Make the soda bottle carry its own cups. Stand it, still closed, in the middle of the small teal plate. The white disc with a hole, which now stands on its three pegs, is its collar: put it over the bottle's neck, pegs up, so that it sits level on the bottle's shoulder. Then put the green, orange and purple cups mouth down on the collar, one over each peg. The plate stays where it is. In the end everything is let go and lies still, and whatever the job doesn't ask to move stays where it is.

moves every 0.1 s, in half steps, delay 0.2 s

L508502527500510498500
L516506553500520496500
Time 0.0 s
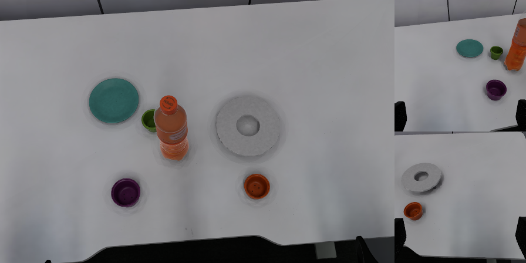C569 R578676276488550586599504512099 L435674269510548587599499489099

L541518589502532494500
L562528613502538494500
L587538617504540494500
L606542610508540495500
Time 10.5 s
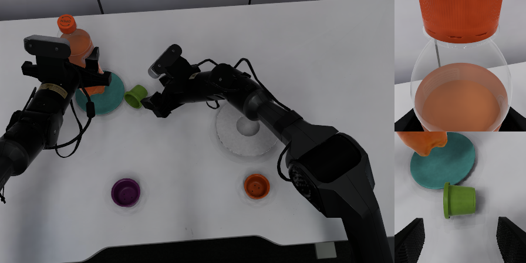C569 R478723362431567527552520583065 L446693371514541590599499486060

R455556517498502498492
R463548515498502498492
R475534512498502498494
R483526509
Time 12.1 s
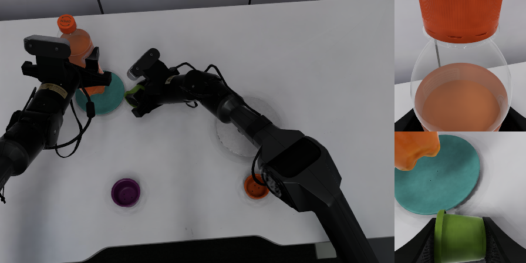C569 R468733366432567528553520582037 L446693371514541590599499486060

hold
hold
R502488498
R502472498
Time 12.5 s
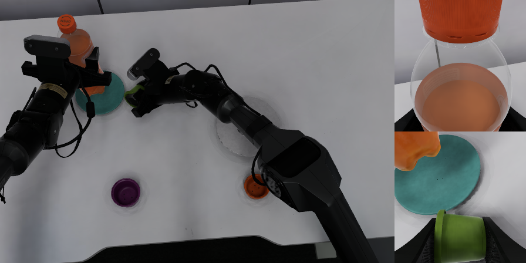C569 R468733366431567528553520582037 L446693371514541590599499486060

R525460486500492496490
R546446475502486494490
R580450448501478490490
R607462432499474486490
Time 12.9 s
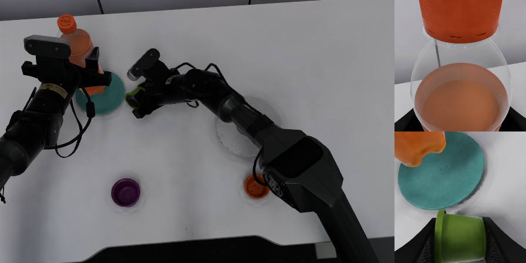C569 R470731364432569525552521583037 L446693371514541590599499486060

R610484420495474486490
R598496419493476489490
R569510435492484493490
R546518451494488496490
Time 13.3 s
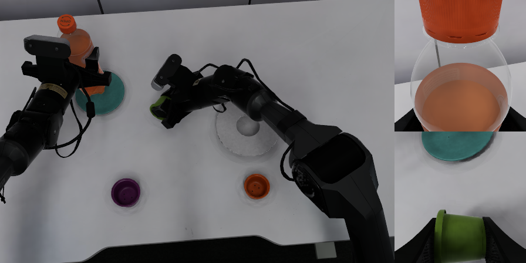C569 R486726353435575515542519589036 L446693371514541590599499486060

R524512474498494498490
R511502487
R504494496
R502490500
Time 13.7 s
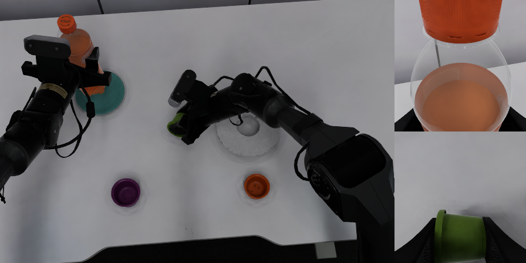C569 R493729346437577508536520591036 L446693371514541590599499486060

R502490500
R502492500
R502496500
hold
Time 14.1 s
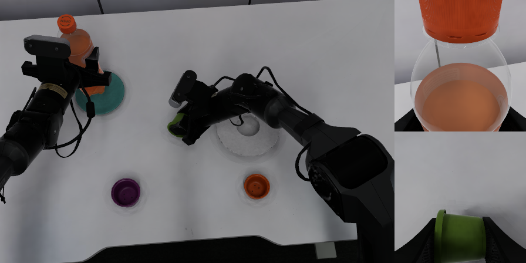C569 R493728346437577508536520591036 L446693371514541590599499486060

hold
hold
R500512500 L512514497500504500490
R500526500 L525526494500510500490
R500530502 L523540492500514498490
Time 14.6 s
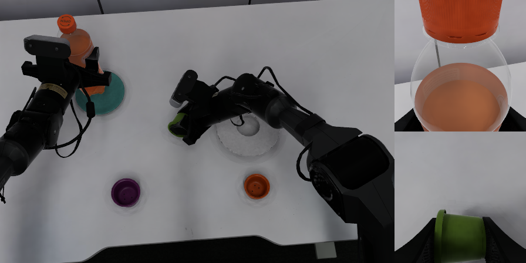C569 R493728346436577508536520591036 L446693371514541590599499485060

R500534502 L521556492498514500490
R502532502 L513558491496510500490
R502528502 L505550492
R502522502 L498538494
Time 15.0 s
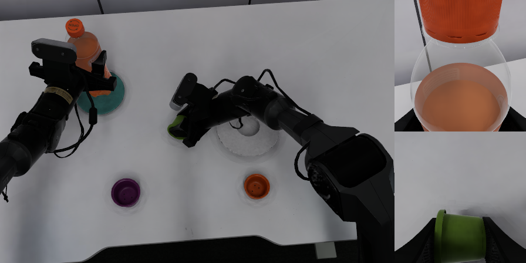C569 R493731345436576507535521591036 L450697371521540589597499478060

R502518502 L496530496
R502514502 L496524496
R502514502 L496522496
R502510502498502498521 L496520494
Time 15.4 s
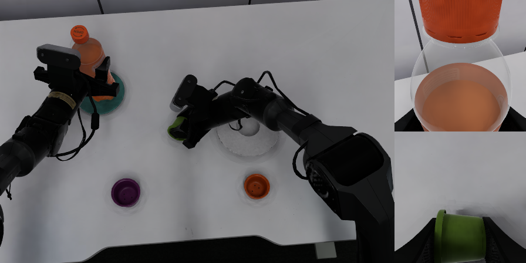C569 R493732345436576507535521591036 L450700371522539589597499477060

R502506502500502500521 L496518494
R500502500500502500514 L496518494
L496518494
L496516496
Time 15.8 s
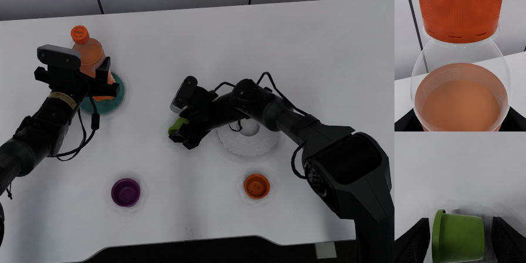C569 R493734345436577508536521591055 L450700371522539589597499477060

L496510498
L496504500
L504500496
L513500493
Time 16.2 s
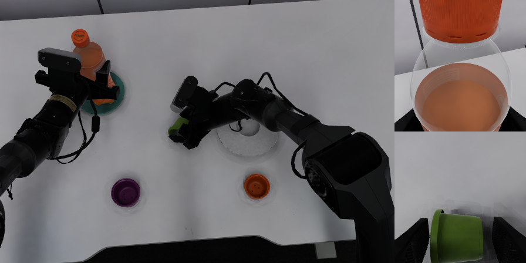C569 R493734345436577508536521591056 L450703370521541589597498477060

R508480499 L517500489
R518462497 L521500488
R528446496496504500500 L527500484
R535436493490508499500 L531500482
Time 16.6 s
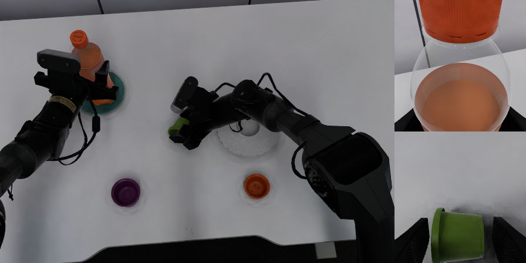C569 R494733345436577508537521591056 L449703370520540589598498479060

R541450483470526496500 L532500480
R544464475454542493500 L530500480
R548480472443558488505 L529500482
R552486472439564483505 L529502482
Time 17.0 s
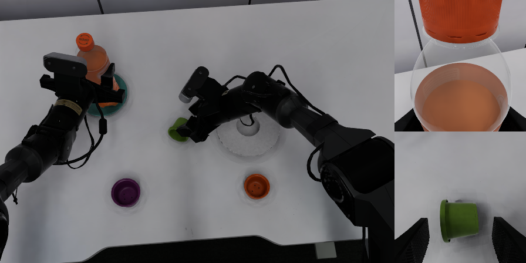C569 R499725345438578508545527585056 L453703368520540590598498479060

R558490474442570478506 L529502482
R562492477444574476500 L530502480
R568492479450578472505 L523502484
R571490483452580470500 L517502487
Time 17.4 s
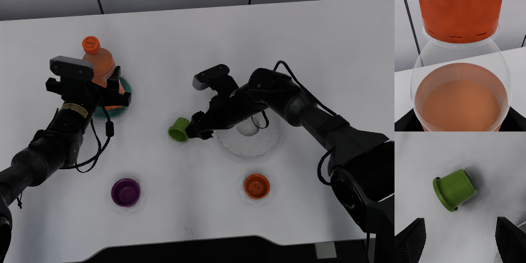C569 R508723340450586502578544544064 L456702366520540590598499479060

R579490484458584467505 L513502491
R583488486463586463500 L511502493
R589482491471590460500 L506486494
R595480493475594458500 L500472498
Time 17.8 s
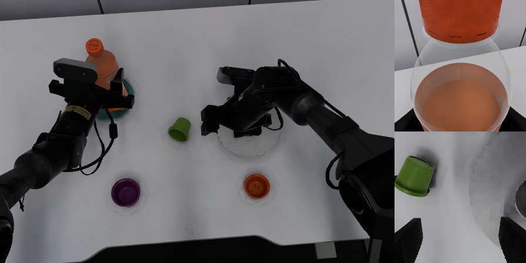C569 R519722337466594500594534493070 L457702365520540590598499479060

R590474497483590461500 L490466505
R588472501491584463500 L483462515
R572470503496566470500 L485466517
R560472507500552474500 L487470517506498498490
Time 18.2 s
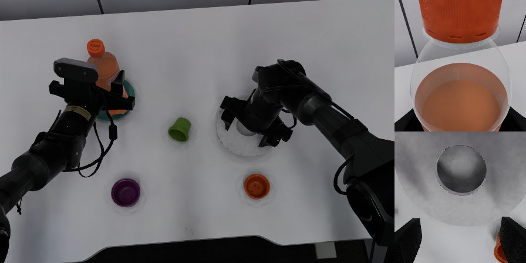C569 R530720335486599499586512450070 L458701364521543588597498478060

R538478505501530484500 L491474513506498498490
R522484506503516490500 L493476512
R512486505502504496500 L495476512
R510488507 L495476512506500498490
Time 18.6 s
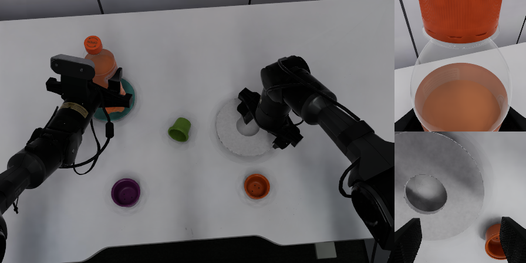C569 R538717335498600500570501429070 L457700365521543588597498477060

R508488505 L495480510
R508488505 L495486508
R506490504 L498494504
R504494504
